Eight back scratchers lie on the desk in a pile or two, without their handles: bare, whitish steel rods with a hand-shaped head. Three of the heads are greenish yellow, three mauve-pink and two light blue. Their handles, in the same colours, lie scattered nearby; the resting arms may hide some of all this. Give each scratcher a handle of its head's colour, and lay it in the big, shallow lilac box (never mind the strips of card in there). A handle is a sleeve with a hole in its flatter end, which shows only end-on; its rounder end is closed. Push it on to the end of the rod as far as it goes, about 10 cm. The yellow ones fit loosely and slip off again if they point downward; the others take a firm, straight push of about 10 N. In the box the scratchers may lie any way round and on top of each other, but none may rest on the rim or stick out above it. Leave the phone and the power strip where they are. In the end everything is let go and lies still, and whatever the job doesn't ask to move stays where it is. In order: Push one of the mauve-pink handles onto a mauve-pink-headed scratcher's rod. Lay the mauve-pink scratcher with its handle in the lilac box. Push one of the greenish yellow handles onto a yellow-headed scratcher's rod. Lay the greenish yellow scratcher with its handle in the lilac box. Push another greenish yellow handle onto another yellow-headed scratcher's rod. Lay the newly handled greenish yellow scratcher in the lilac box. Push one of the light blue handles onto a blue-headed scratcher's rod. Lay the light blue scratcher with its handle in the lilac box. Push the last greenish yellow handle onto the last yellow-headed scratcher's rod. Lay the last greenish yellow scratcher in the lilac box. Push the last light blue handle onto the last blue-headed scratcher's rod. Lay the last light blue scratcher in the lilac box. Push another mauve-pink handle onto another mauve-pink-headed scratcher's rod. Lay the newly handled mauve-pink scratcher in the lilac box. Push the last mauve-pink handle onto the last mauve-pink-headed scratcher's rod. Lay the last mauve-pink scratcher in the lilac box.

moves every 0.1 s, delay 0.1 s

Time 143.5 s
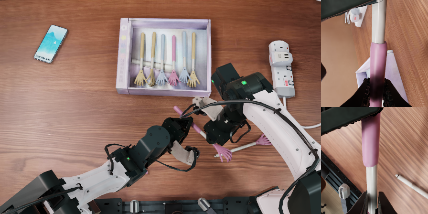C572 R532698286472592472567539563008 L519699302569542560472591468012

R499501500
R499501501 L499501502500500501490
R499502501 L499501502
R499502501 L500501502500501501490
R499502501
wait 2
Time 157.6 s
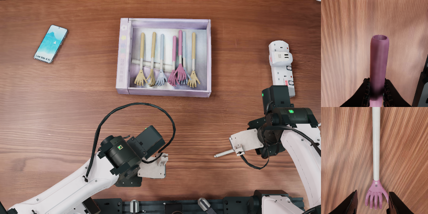C572 R569712288501600500470501596030 L477708269501600501500501400011

R503539494495501498500 L514487550523522480490
R502532493495501499500 L513487552528527483490
R501525495496501500500 L510492547529529488490
R500519496 L508497543531529494490
R500517495497500500500 L508499542533528497490
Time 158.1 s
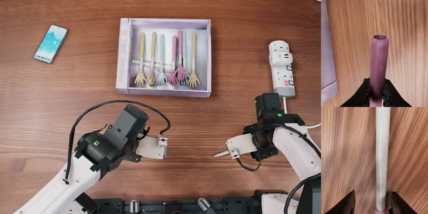C572 R570725286503600497470504595033 L486700293532588536484542411011

R500512495497500500500 L508499541535525501490
R500512495497500500500 L508500539535522503490
R500512495497500500500 L507504539535518508490
R500512495497500500500 L506509538535515511490
R500511497498500500467 L506512531535511514490
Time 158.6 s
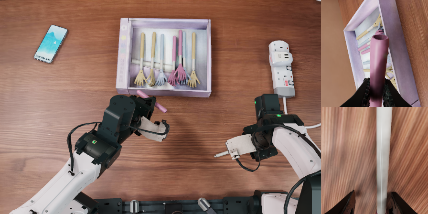C572 R570725286503600497471504595033 L493691317551553568471585455012

R500510498498500500467 L507514525535508516490
R501509493496500499490 L511519503521504515490
R501508493496500499493 L516523486507501514490
R501497493496500499493 L512517481501500509490
R501486493496500499493 L502512489501497505490
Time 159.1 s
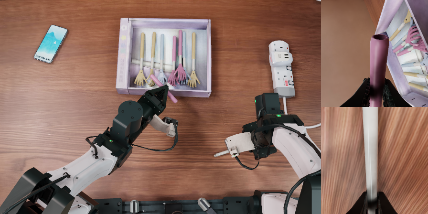C572 R570726289502600500470500596008 L502691323555531577460591492012

R497466497 L494512494500496504490
R493447512505500499493 L494512494499497504490
R483446519506514503493 L494512493499498503490
R473455516503528507493 L494512494499498503490
R461468507496540509493 L494513494498498503490
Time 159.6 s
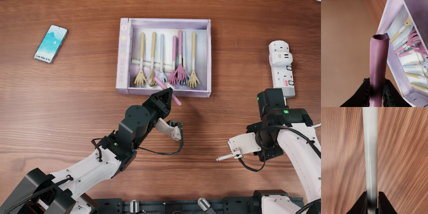C572 R568712284503600492476509597008 L504690322553531579458590492012

R452473503492548511493 L494512494498499503490
R447477500488552509493 L493512495498499502490
R446479498485554507493 L493512495
R445479499482555504493 L493511495
R445479499480555501493 L494508496
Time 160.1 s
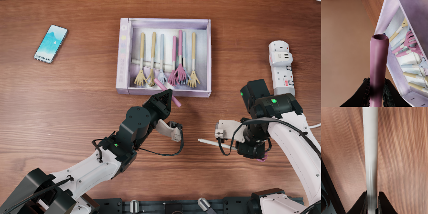C572 R553703280490597479527523593008 L503692321552533579457590491012

R448483508484544501493 L496503499
R452486516488532501493 L498500500
R464490517493520502493 L499499501
R474493514496512502493
R482494510499507502493
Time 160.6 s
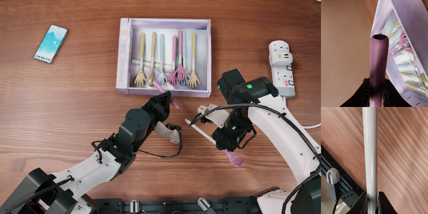C572 R539699282481593469563536568008 L502694321552534579456589490012

R484494510500504503493
R486495509501502503493
R486495509501501503493
R487495508501500503493
R488495509501500503493
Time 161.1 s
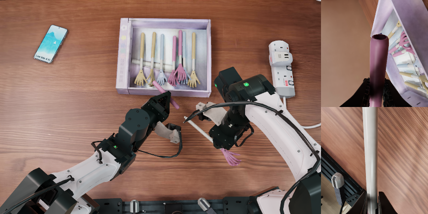C572 R537699283480593468567537565008 L502694321552534579456589491012

R489496508501500503493
R489496508501500503493
R489496507501500503493
R489496507501500503493
R491496505501500503493
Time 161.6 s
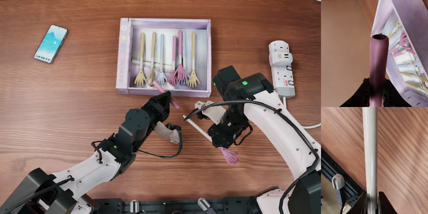C572 R536698284480593469566537565008 L502693321552534579456589491012

R494497503
R497499502
hold
hold
hold
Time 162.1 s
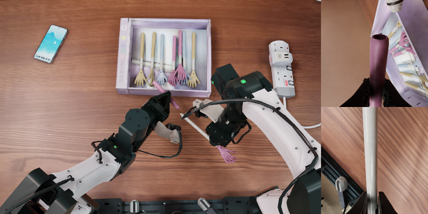C572 R534697285478592469566538565008 L502693321552534579456589491012

hold
R500500500500501500493 L501504497499502502490
L502507495498503503490
L504507494498505503490
L506506493498506502490
R500500500500499500493 L510504491498509501490
L513504488498511500490
L511504490499511502490
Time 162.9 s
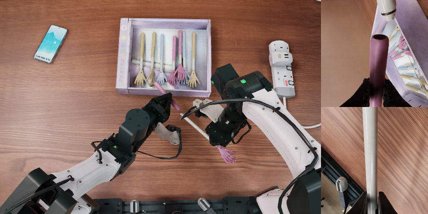C572 R534697285477592469566538565008 L504694319554535576455589492012

L508504492500509503490
L506503493503508506490
R500500500501498501493 L505503494504508508490
L504503495505508509490
L505503495506508509490
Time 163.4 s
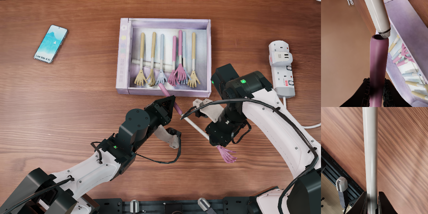C572 R534697285477592469566538565008 L506694318559535573450587499012

L505504494501505505490
L504507493496502500490
R500500500500500500493 L503512491484494490490
L503517489474487481490
R500500500500501500493 L504517487470485477490
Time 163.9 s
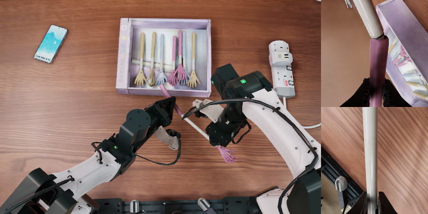C572 R534697285478592469565538566008 L506696317559537572450587496012

L506516486471485477490
L505511489480490483490
L504507492487494489490
L502505495493497495490
L502504496495499498490
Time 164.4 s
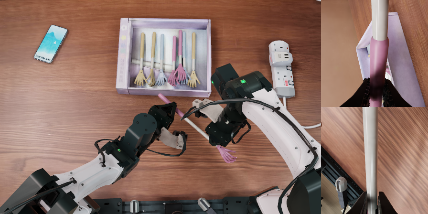C572 R534697285477592469565538566008 L507699314557542571472591468012

L502504496496500499490
L502503497
L502502497
L501501498
L501501498
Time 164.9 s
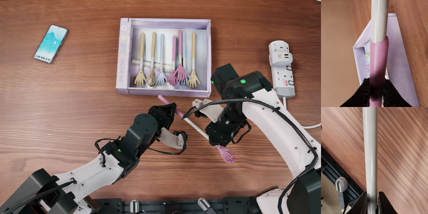C572 R534697285477592469565539566008 L507700313556544570474590465012

R498499502500501501493 L508500492499505500490
R495498504501502502493 L515499487499509499490
R488495509503502506493 L526497477498515497490
R482492514505502510493 L535496468496522495490
R478489516506502512493 L538495462496525493490
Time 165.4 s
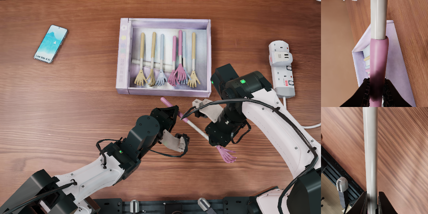C572 R534697285477592468565539565008 L509700311559544568473590464012

R474487519507501514493 L543493455495529492490
R471485521508501516493 L548493448494533491490
R468483523509501518493 L553492440493537490490
R469482524510501518493 L554491437493537490490
R469481524510500518493 L557490432492537490490
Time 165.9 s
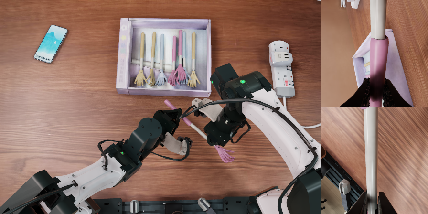C572 R533697285474592469566540564008 L511700309561544566473590465012

R470481524510499518493 L562489427492537490490
R470482524510499517493 L566488423493537491490
R470482525511499518493 L570486420493537491490
R469482526511499518492 L572485418493537491490
R470482525511498518493 L569486420493536491490
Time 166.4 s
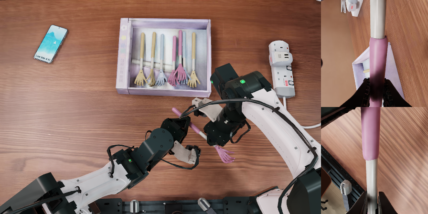C572 R532697285473591469566541563009 L519699301563544563473590464012

R473481521509498516492 L559489430493531493490
R471481523509500517493 L560488431493533493490
R469481524509502517493 L560488431494536492490
R469482524508504517493 L556488437495535493490
R470483522507505516493 L553489442495534493490
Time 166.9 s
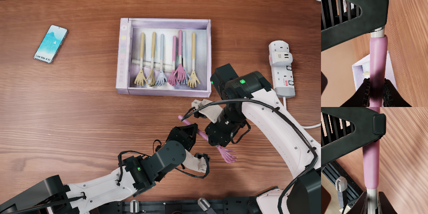C572 R533697285477592468563539567008 L522699297559544567475589463011

R479488516505505511493 L539492461497525496490
R488493510502505506493 L526495480500515499490
R496496504500505501493 L513497493502506501490
R503500499498505497493 L500499507504498504490
R503500499499505497493 L500499506504498504490
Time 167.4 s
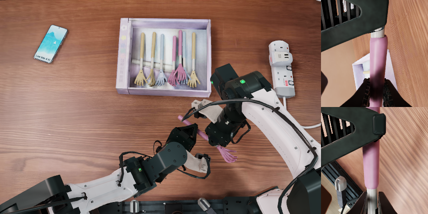C572 R534697285477592469562539568008 L522699297559544568476590463011

R502500500499505498493 L501499505504499504490
R502500500499505498493 L502499505504500504490
R502500500499505498493 L502499504504500504490
R502500500499505498493 L502499504504500504490
R502500500499505498493 L502499504504500504490
R501500499499504498493 L501499504503500503490
R501500499499503499493 L501498504503500503490
R501500499499503499493 L500498503503500503490
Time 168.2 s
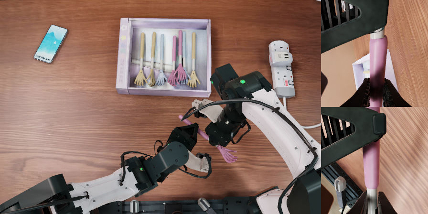C572 R534697285477592469564538567008 L523699298558544568475590463011

L500499502503500502490
hold
hold
hold
hold
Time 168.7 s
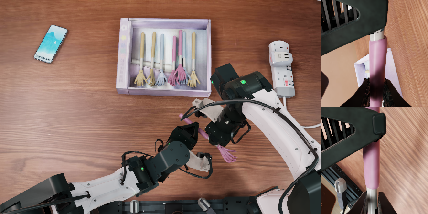C572 R534697285477593470565537566008 L523699298557544569473590465011

L499500500500500501523
L499500500500500500523
L500500500498500498516
R500501499500495501493 L501497500497499494500
R500501499500495501493 L501497500496499494500
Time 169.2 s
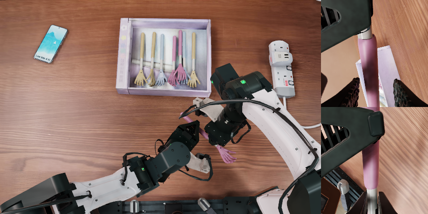C572 R534697285477592470569537562008 L522700299555545570467589469033

R500501499500495501493 L501497499496499494500
R500501499500496501493 L501497499497499495500
R500501500500497501493 L501497499498499496500
R500501513501502498493 L494493495499500497500
R499501527502508496493 L486489490
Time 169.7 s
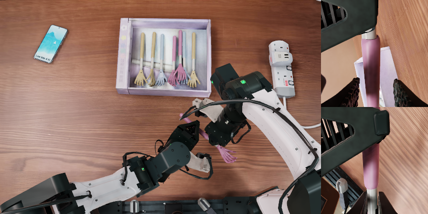C572 R534697285477592469566538565008 L522700298556544570471590466033

R498500554506517492493 L468487486494496496500
R498497575510524489493 L453490486489492494500
R498497587512530488493 L443492496480484484500
R500498589512533487493 L437495508473476476500
R501498588512535488493 L436501512468473470500
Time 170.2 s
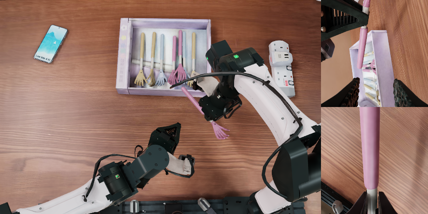C572 R531698307480596479581529551008 L506693295552549570485586452033

R502498588513536489493 L440504509467472466500
R502497589513537490493 L444505507468473463500
R503497589513538491493 L448506505470475461500
R504503586513539492493 L450506504472476459500
R506509581513540492493 L453506502473477458500
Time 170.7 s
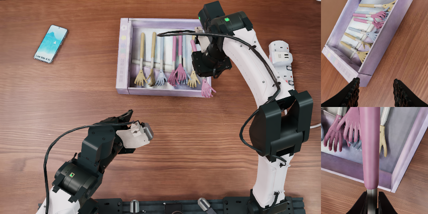C572 R528699341485599500597514518008 L476691303541554573547556432033

R508522557507530492493 L456506502476479456500
R509532534501520493493 L458502503479480454500
R509538517497512494493 L480500499487490466500
R508539511496508494493 L501499496493499479500
R507531513500506496493 L511497495497505490500
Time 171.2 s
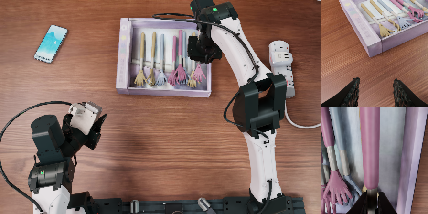C572 R529713356493600502600507493008 L455693307541553575586506449033

R505524516503505497493 L507499497499503495500
R505512514504504497493 L503500498499502498500
R507508508502504497493 L502500498
R507506507502504497493 L501501499
R507505507502504497493
